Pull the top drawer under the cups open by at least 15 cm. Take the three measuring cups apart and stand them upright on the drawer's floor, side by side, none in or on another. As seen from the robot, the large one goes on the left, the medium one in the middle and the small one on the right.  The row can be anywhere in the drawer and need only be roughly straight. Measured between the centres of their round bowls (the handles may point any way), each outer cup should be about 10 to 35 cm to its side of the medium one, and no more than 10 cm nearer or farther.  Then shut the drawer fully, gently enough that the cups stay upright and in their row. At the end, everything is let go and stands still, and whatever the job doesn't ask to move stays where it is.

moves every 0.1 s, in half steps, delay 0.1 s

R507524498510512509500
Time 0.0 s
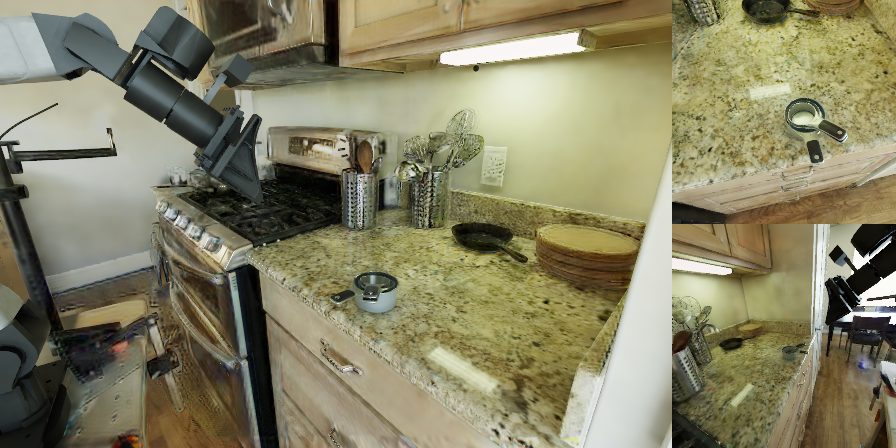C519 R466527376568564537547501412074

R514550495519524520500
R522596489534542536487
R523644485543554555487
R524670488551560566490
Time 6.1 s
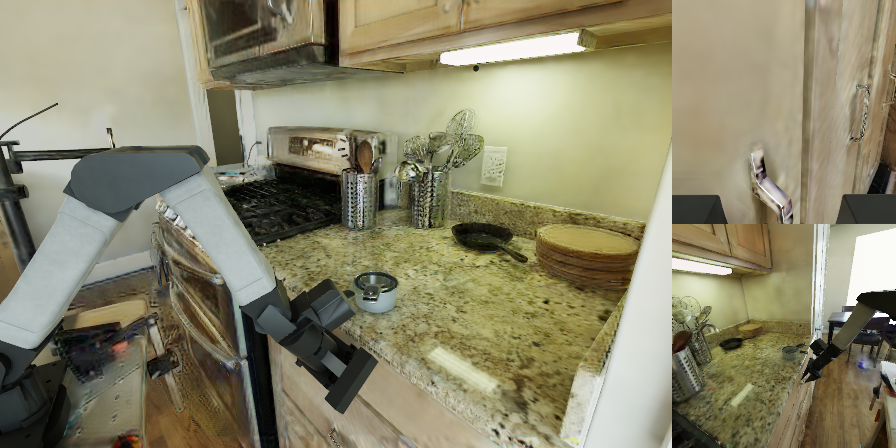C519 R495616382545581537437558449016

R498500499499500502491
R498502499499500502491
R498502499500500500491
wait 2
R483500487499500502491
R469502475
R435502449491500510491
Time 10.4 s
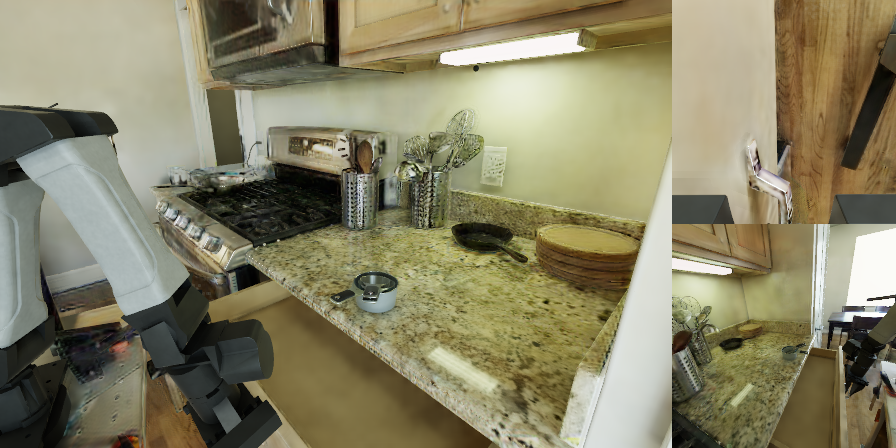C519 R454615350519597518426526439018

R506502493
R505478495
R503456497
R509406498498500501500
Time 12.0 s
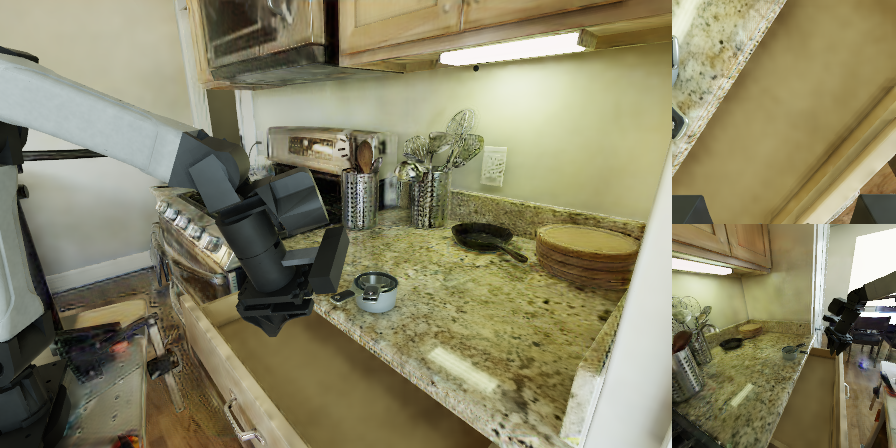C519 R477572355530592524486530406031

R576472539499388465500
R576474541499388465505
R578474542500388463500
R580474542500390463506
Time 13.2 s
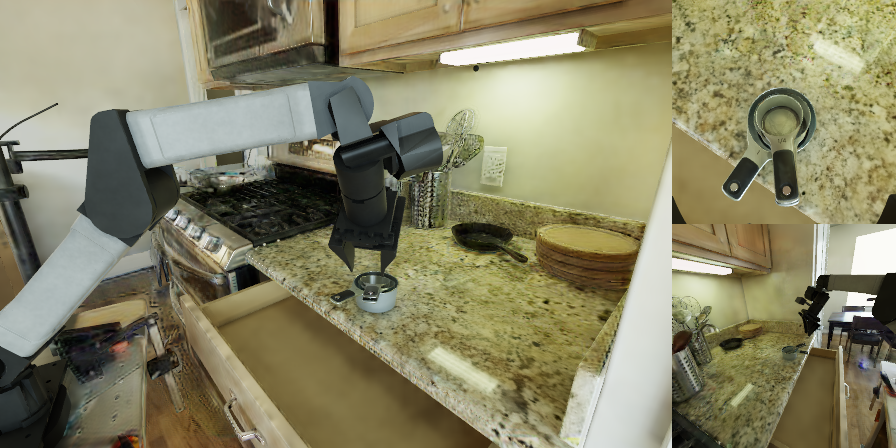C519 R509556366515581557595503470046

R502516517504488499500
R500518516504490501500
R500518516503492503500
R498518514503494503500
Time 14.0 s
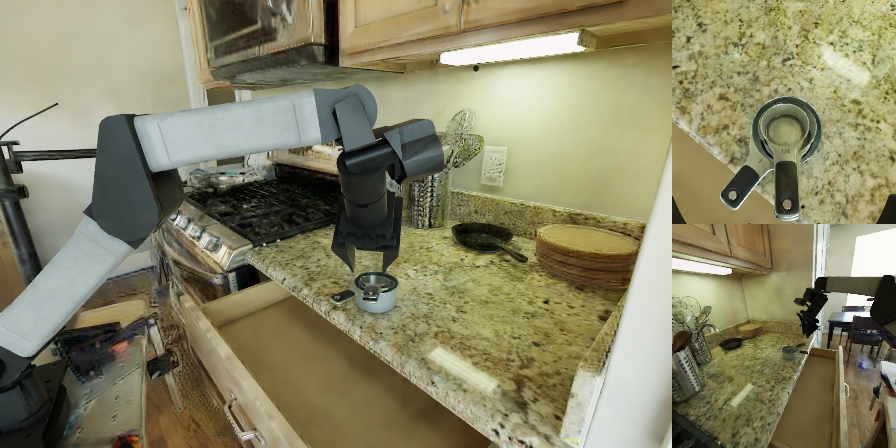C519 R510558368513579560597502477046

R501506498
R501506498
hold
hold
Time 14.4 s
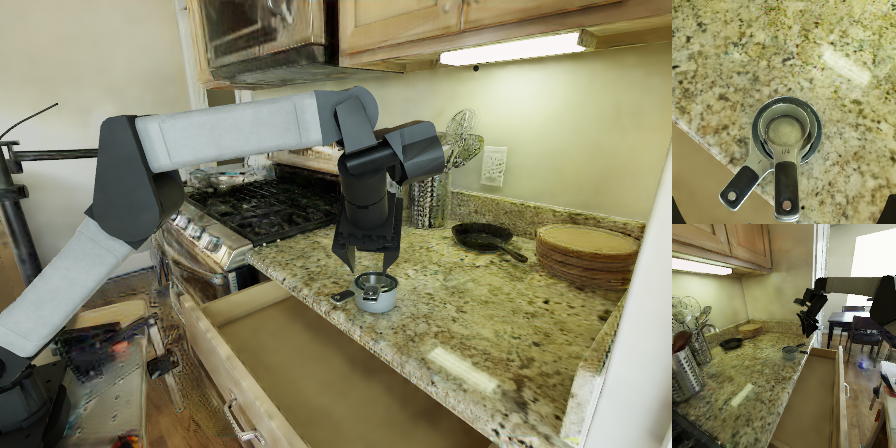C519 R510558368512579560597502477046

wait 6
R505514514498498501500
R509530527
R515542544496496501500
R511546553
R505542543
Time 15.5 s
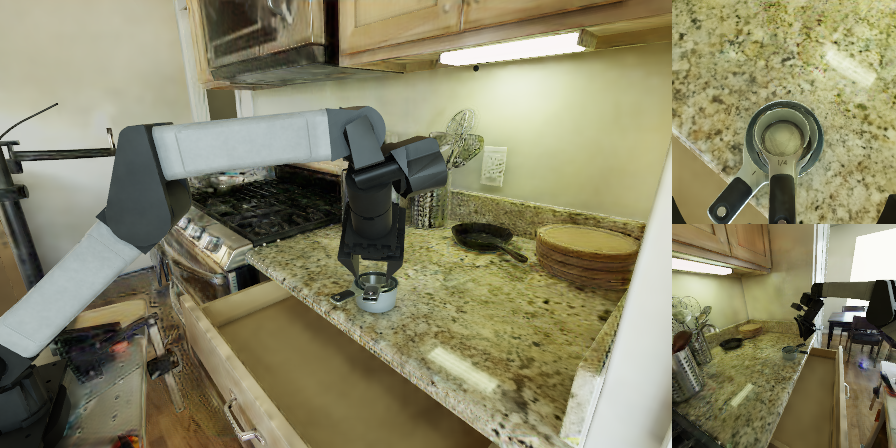C519 R512564373511579560598502479046

R502538530
R497532510495504503500
R498526499
R495512496
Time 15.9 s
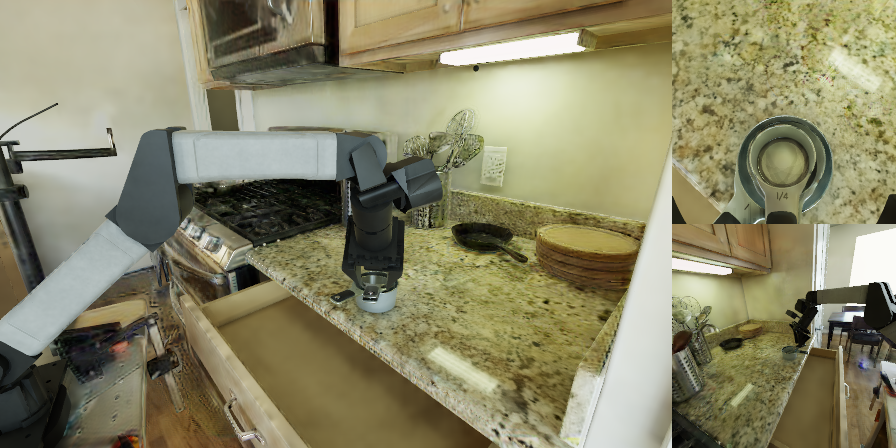C519 R513571378510579560598502480046

R498492499
R502482501
R500482500
R500482500
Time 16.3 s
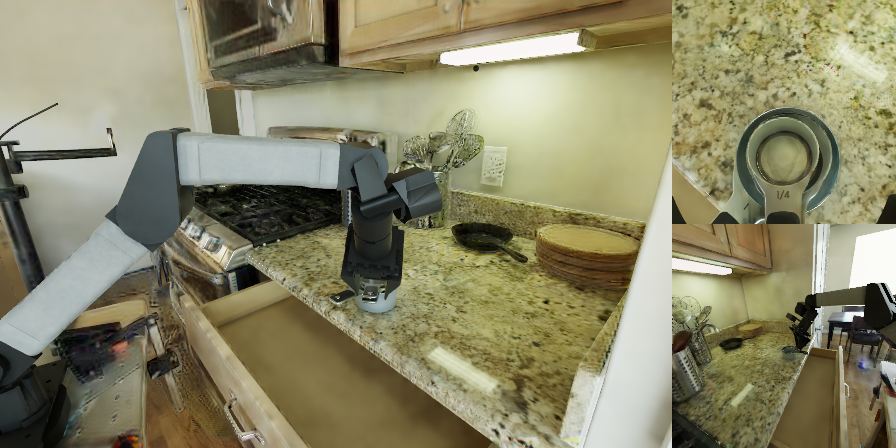C519 R512575378509581559598505479046

R500482500
R499480502
R499480502
R499480502
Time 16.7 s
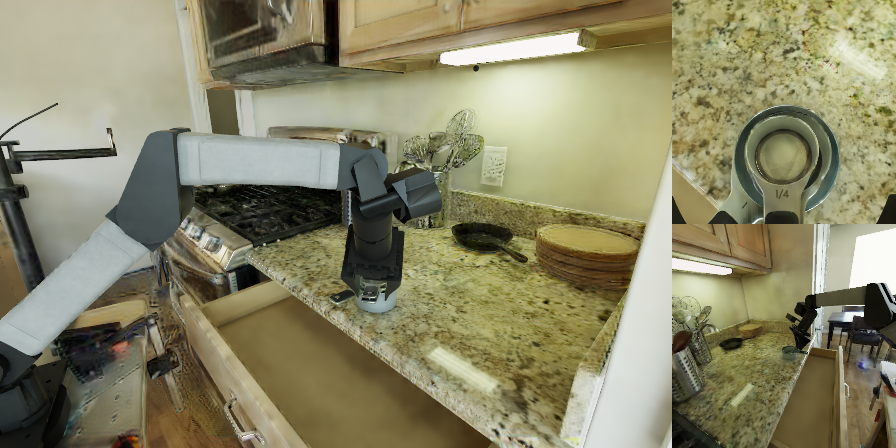C519 R512575377509581558598504479046

R500484500
R501490498
R501496498
hold
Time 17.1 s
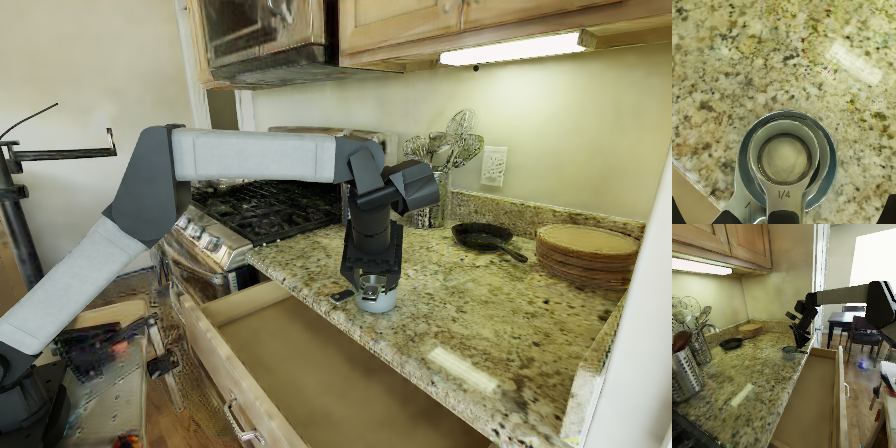C519 R512572378511581558598502479046

hold
hold
R501502498502500501460
R501502498502500501460
R500502500502500501470
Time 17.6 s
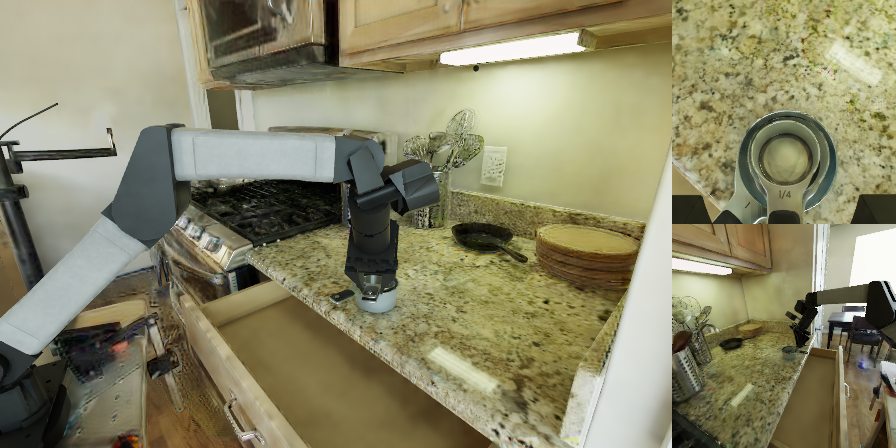C519 R512572378511581558598502479027

R500502500500500500479
R500500500500500500479
R500500500500500500479
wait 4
R500474500506500500490
R499446498515500498490
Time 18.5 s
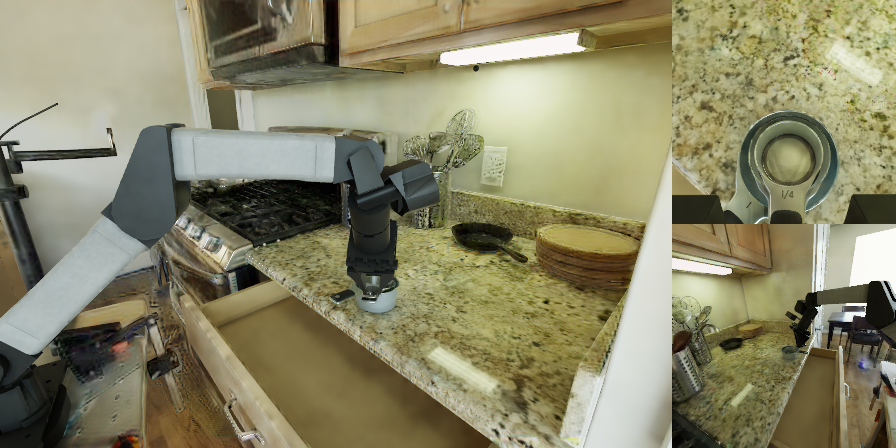C519 R512572378510581558598503479022

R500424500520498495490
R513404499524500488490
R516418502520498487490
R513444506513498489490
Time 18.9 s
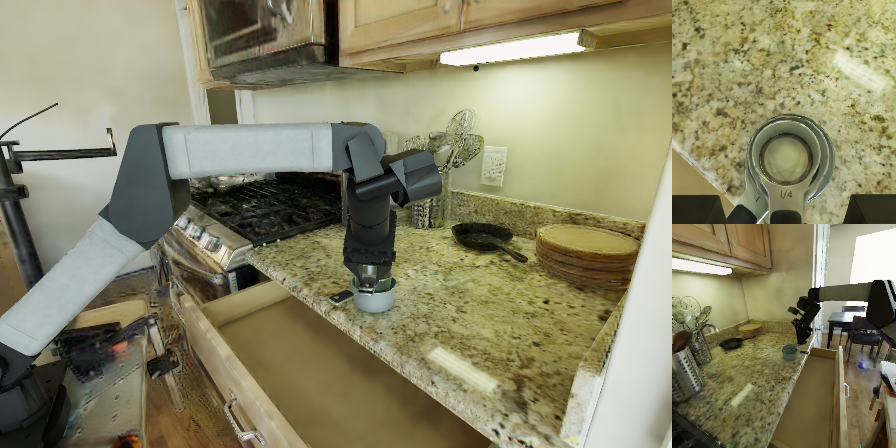C519 R511565377509577563597506478013

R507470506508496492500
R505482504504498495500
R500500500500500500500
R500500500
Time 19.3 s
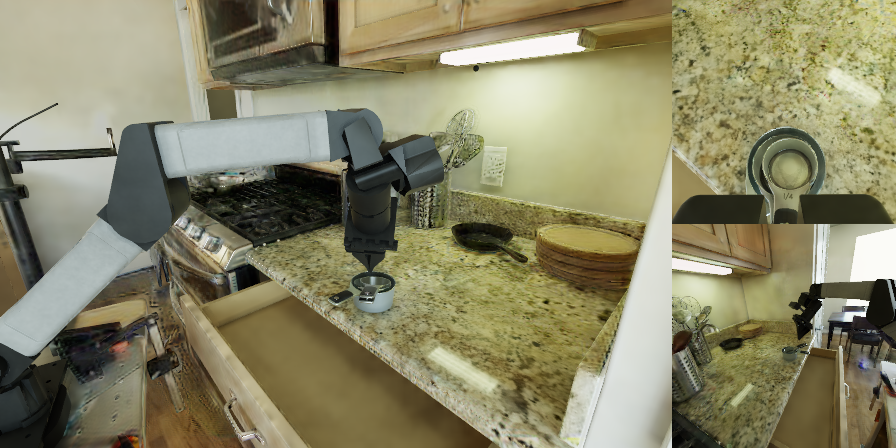C519 R512562378511574566598505479000

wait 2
R499504498496502501540
R498506493494504500540
R497510489489506501539
R498512485487506501517
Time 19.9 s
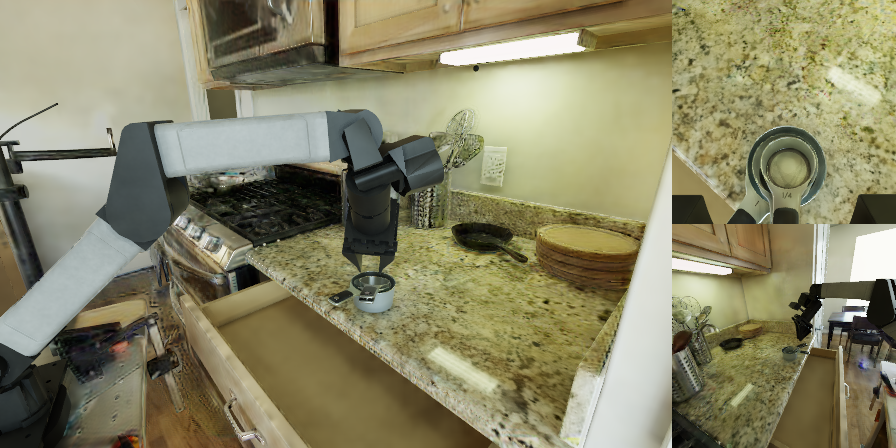C519 R511562377511575565597505478039

R498512485485508500500
R498512485485508500500
R495510486484508500500
R497510489484506500500
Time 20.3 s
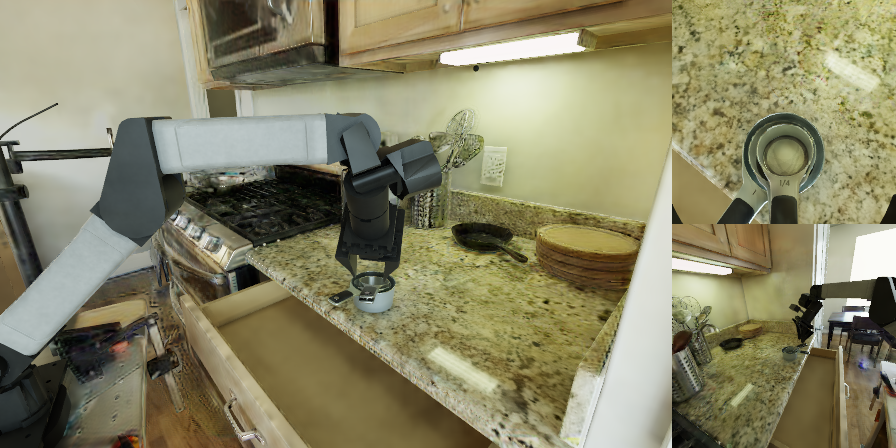C519 R511564375512578561597504475048

R499524504487504501500
R503540519492504500500
R499548518494502500500
R493548511495502505500
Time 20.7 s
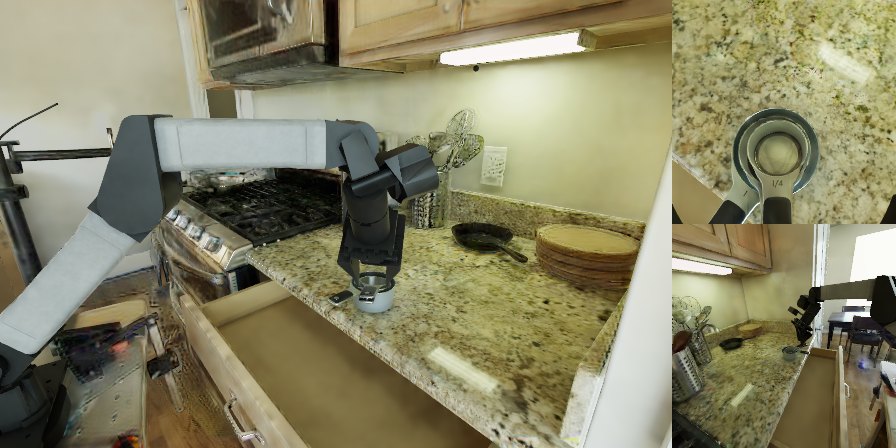C519 R512568376515580558596502473048

R492528500495502503500
R499508498
hold
R501494498
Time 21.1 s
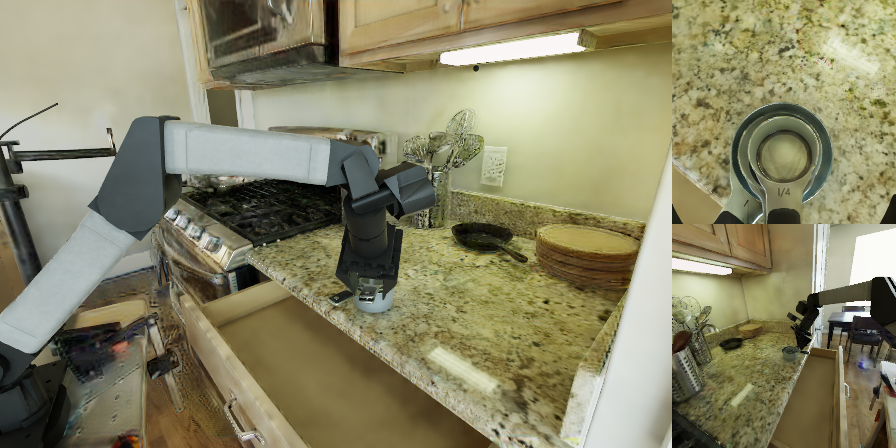C519 R511574377513581557596504473048

R500496500
hold
hold
hold
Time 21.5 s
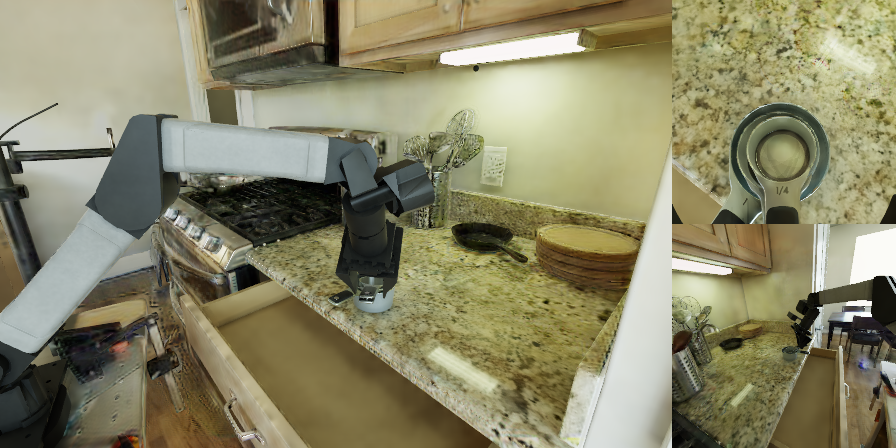C519 R511573376514582556596502473048

hold
hold
hold
hold
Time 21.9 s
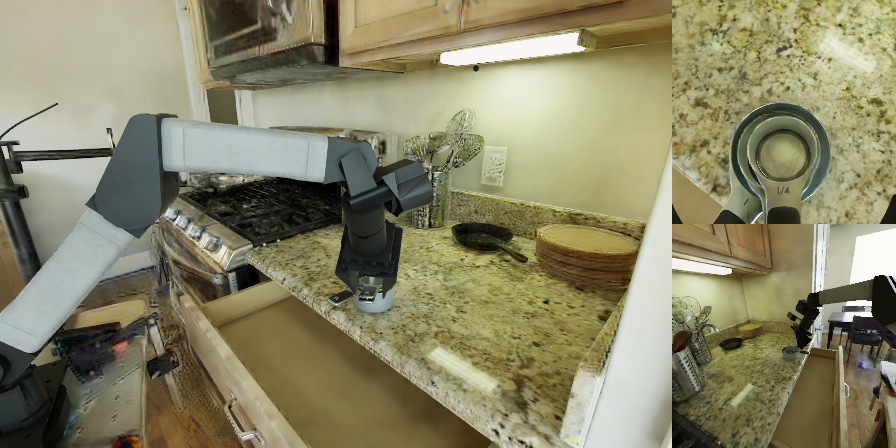C519 R511573376514582555596502472048

hold
hold
R500500500500500500460
R500500500500500500460
R500500500500500500469
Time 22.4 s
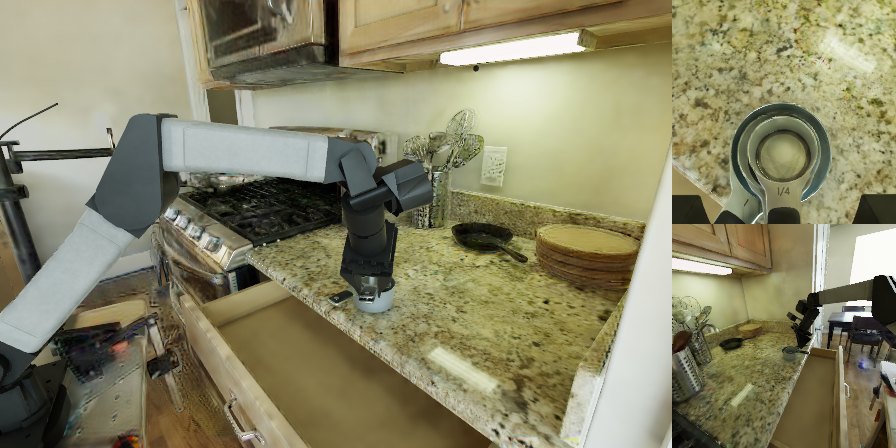C519 R511573376514582555596502473027

R501500498499500502478
R501500498502500501479
R502500499500500500479
R500500500
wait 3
R501480498506500500490
R501460498511500499490
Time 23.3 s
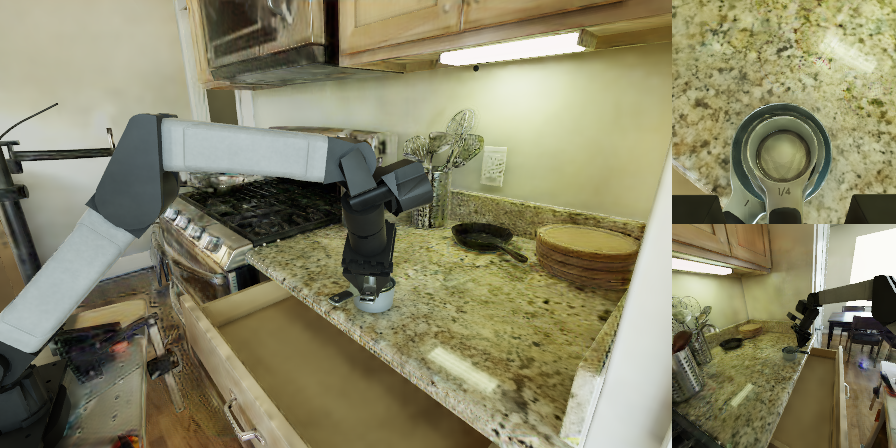C519 R511573376514582555596503473023

R504444499514500495490
R510434503517500490490
R512446501515500492490
R508458500512500493490
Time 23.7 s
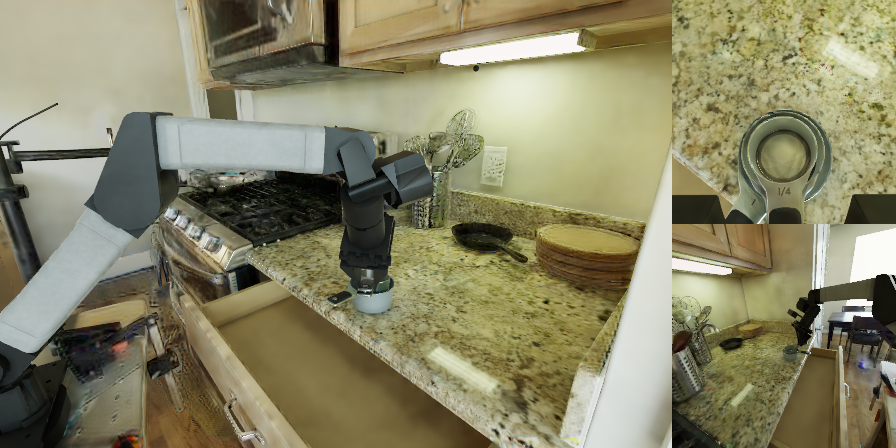C519 R510569376512581558596505473023

R510464503510500492490
R508472502508500494490
R508472502508500494490
R508474502508500494490
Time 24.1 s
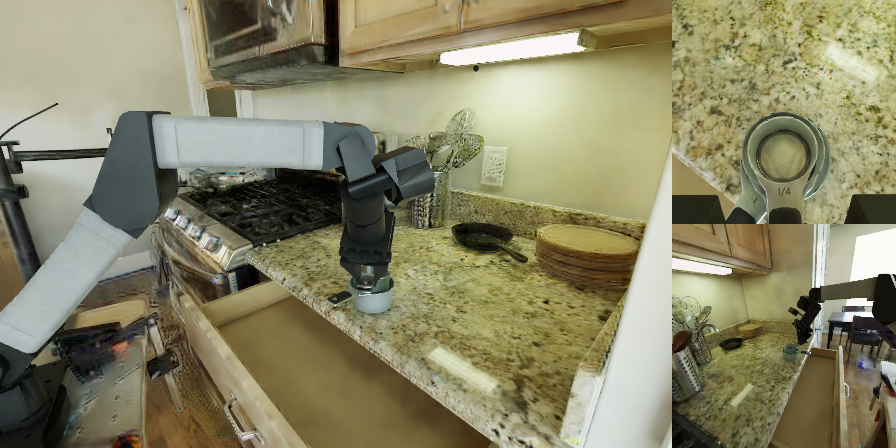C519 R510567376513580559596505473023

R508476502506500493490
R506480500504500495490
R506484502
R504490501
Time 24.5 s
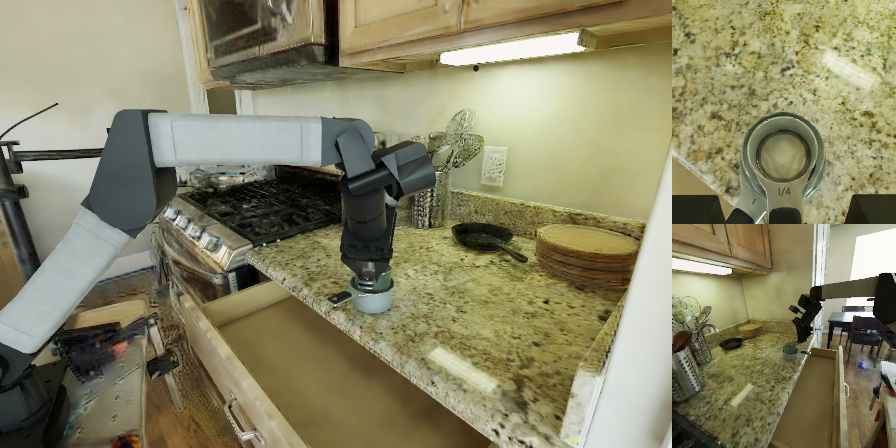C519 R511565376514578561596504473023

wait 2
R500504500
R500504500
R500504500
R500504500
R500504500
R500504500
R500504500
R500504500
R499520498493500502490
R497536495486500505490
R497546495484500504490
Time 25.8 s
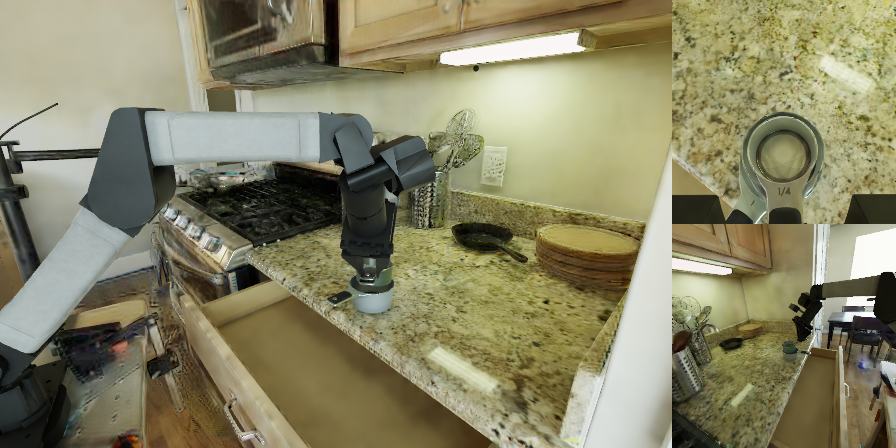C519 R511564376515578561596503473023

R497554495486500505490
R492560500490498508490
R484562500491498510490
R484552500493498511490
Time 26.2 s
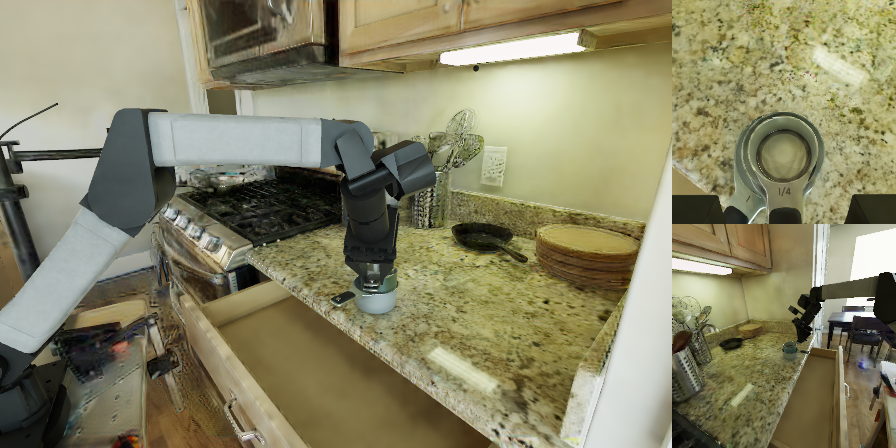C519 R513567375517580558596500471023

R485540502494498509490
R486528505494498507515
R486528505496498507515
R486528505496498507514
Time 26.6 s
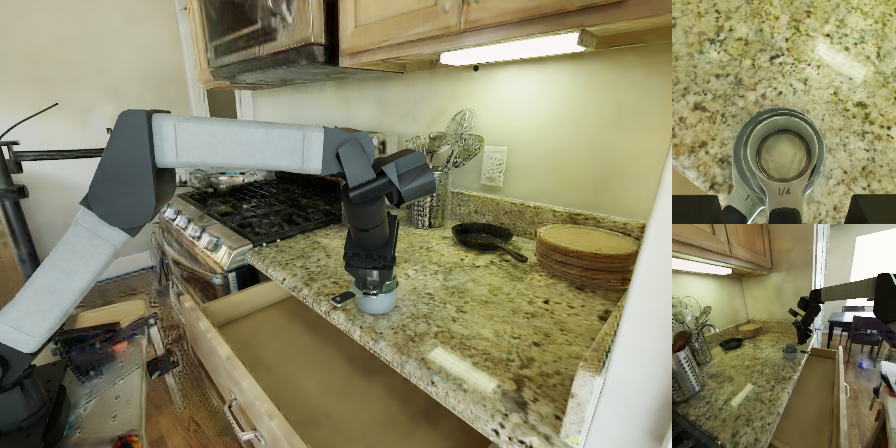C519 R512569375517580557596500471031

R486530505496498507500
R487526503496498507500
R492518500496498505500
R497512497
